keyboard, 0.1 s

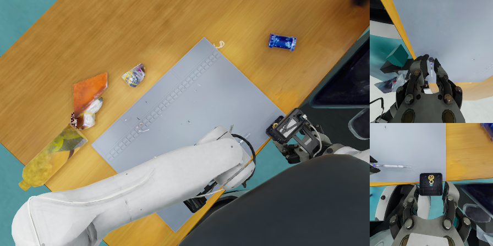R 239 1002 132, -46 75 47, 71 -1 71, 62. L 81 1011 66, 5 100 3, -66 1 75, 11. Camera 1044, 0 99 16, 100 0 0

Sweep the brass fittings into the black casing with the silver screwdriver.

R> a9 w1 x41 L> a7 s2 x11
